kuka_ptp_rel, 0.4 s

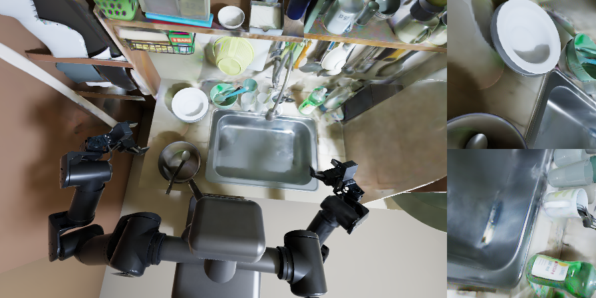R joints 18 -16 -41 -134 15 54 73, 355 -441 126, 76 28 -59, 37 -93 3, 107. L joints 27 53 42 -138 10 50 -71, 367 374 212, 51 -45 -74, -81 -54 -23, 107. Camera 158 17 925, 25 1 -97, 11 -99 2

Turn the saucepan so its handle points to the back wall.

L: PTP_REL {A1 11.21, A2 17.44, A3 6.35, A4 3.81, A5 5.25, A6 -8.96, A7 -10.56}
